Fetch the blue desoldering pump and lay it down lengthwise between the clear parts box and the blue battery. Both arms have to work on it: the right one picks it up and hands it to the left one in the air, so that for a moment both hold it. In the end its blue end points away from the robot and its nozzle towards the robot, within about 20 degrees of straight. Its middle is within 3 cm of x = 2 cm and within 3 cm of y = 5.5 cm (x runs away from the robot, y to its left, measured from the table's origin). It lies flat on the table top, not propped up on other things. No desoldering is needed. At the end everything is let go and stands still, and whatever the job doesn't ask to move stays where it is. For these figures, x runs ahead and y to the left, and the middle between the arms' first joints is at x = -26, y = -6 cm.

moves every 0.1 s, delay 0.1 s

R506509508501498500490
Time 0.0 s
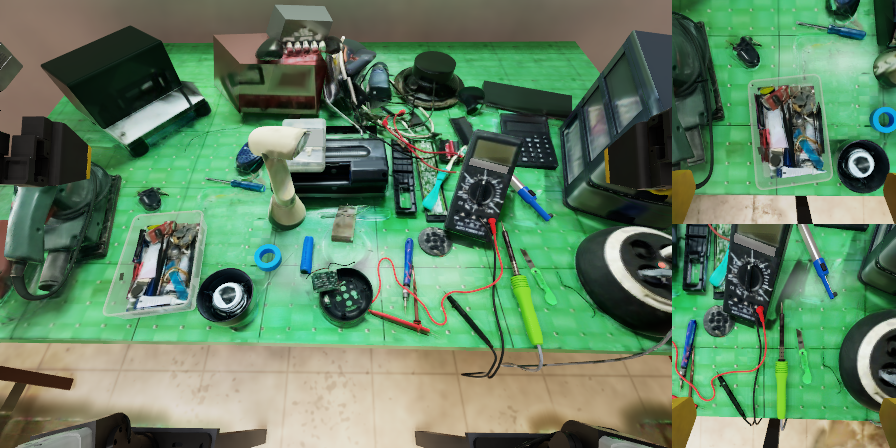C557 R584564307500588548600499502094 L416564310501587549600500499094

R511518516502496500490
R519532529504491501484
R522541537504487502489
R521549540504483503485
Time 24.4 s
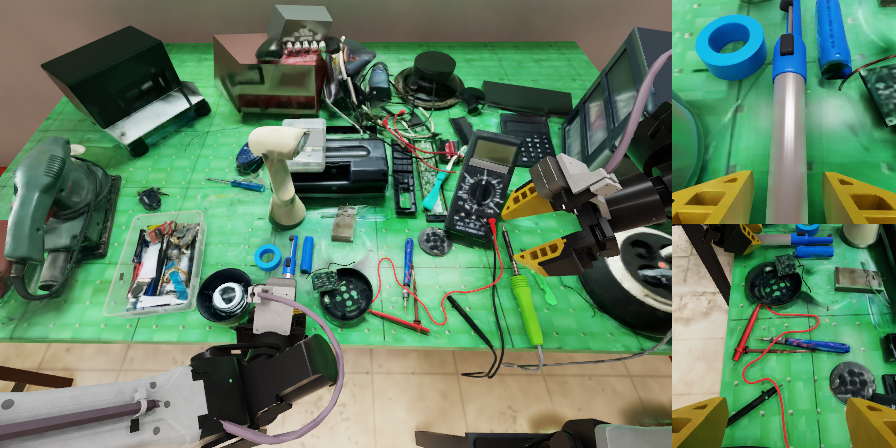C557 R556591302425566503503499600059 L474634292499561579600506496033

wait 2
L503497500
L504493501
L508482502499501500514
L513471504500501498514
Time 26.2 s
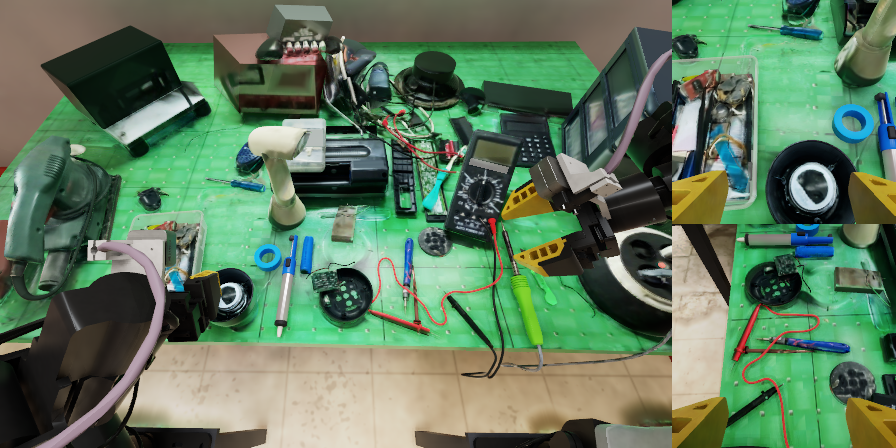C557 R556591302425566503503499600059 L444601293496559581600503503060

L504506496496508502500
L503504497497505501500
L502503497497504500500
L501503497498503500500
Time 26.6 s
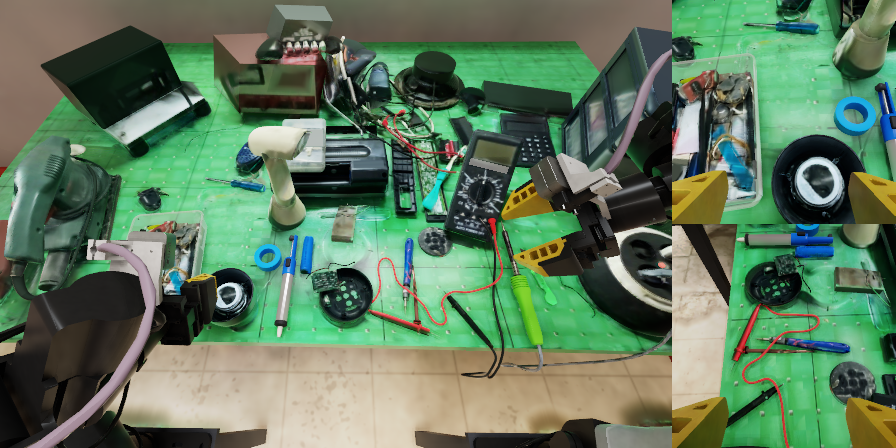C557 R556591302425566503503499600059 L444602293499560580600505498060

L501502498
hold
hold
hold
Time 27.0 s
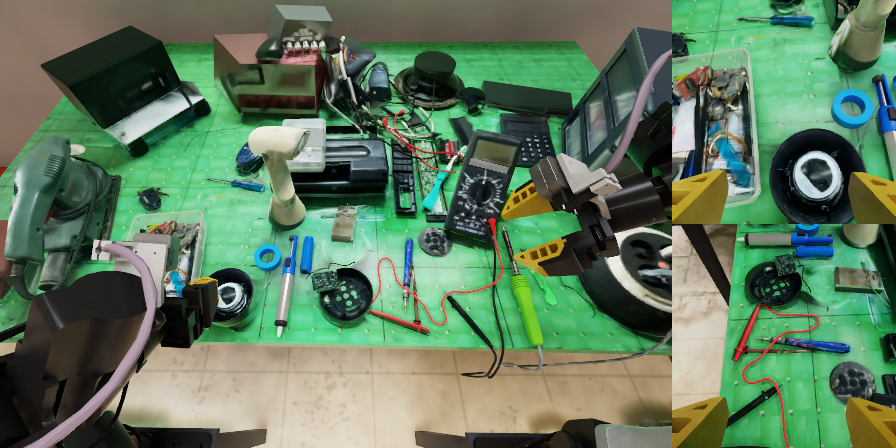C557 R556591302425566503503499600059 L444603292500562579600506495060

hold
hold
hold
hold
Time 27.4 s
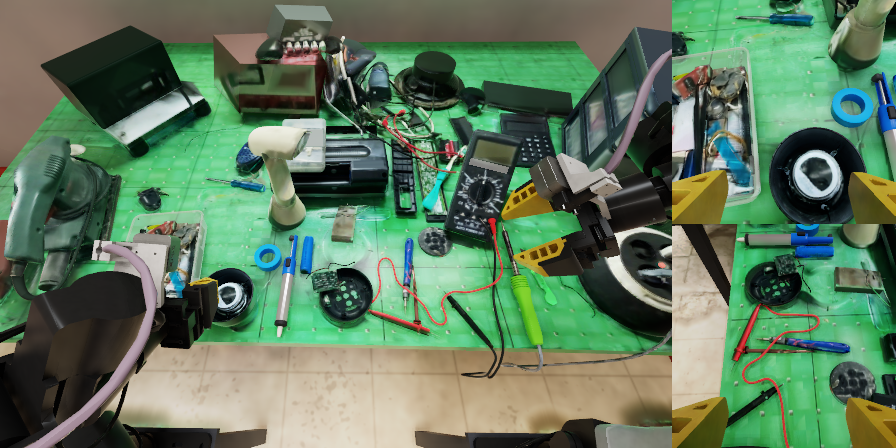C557 R556591302425566503503499600059 L444603292501562578600506495060

hold
hold
hold
hold
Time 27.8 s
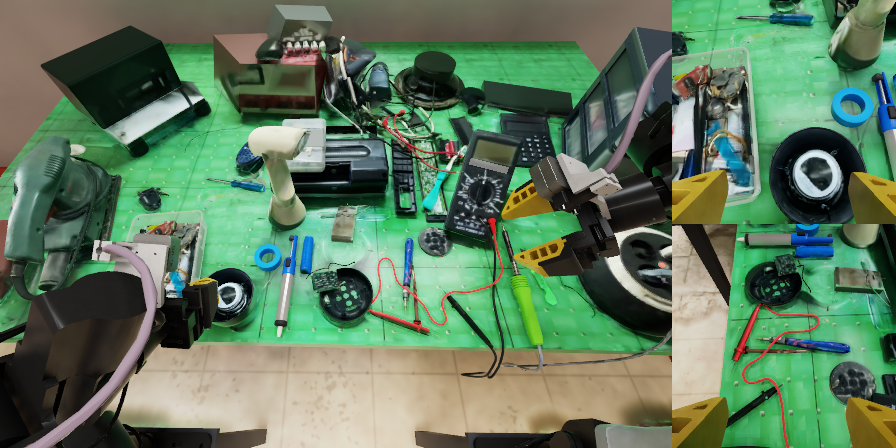C557 R556591302425566503503499600059 L444603292501562578600506495060

hold
hold
hold
hold
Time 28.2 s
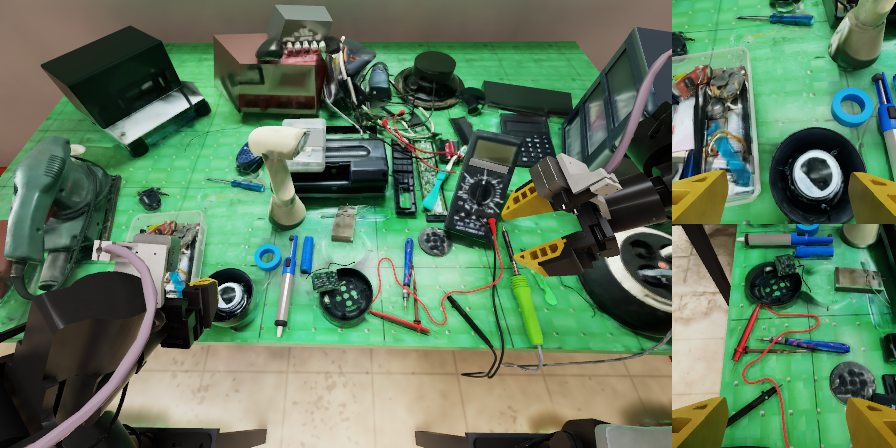C557 R556591302425566503503499600059 L444603292501562578600506495060

done
